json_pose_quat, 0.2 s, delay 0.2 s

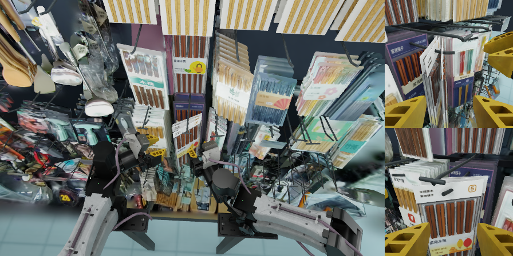R 203 -43 1008, 90 44 -7, 44 -90 -1, 44. L 206 92 1002, 56 -82 -10, -82 -57 2, 45. Camera -170 -27 1713, 54 1 -84, 5 -100 2
{"right": {"position": [0.203, -0.043, 1.008], "rotation": [0.157, -0.714, -0.161, -0.663], "gripper": 0.044}, "left": {"position": [0.206, 0.092, 1.002], "rotation": [0.318, 0.658, -0.339, 0.592], "gripper": 0.045}}

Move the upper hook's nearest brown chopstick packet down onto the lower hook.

{"right": {"position": [0.202, -0.048, 0.984], "rotation": [0.139, -0.728, -0.165, -0.650], "gripper": 0.045}, "left": {"position": [0.208, 0.096, 0.999], "rotation": [0.306, 0.664, -0.334, 0.595]}}
